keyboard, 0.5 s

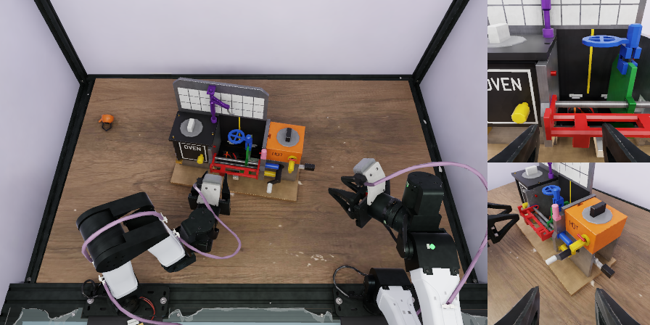R 219 737 379, -62 40 67, 73 0 68, 37. L -66 850 463, 17 5 98, 99 -1 -17, 44. Camera 979, 1 86 51, 100 -1 0

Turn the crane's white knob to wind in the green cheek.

R> a29 f22 k2 e8 L> a113 r2 w17 k4 q3 j1 z12
